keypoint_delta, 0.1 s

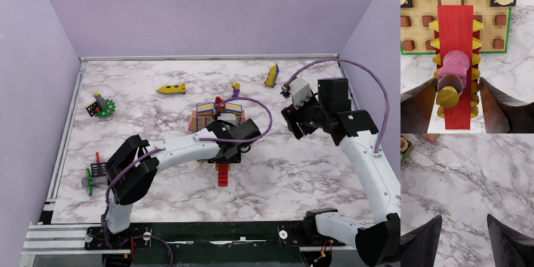R 297 736 465, -27 74 62, 78 -21 59, 55. L 78 868 407, 2 87 49, 100 -2 0, 50. Camera 944, 0 87 50, 100 0 0

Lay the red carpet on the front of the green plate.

R500501499498503496505501501 L498503498451501500533498499
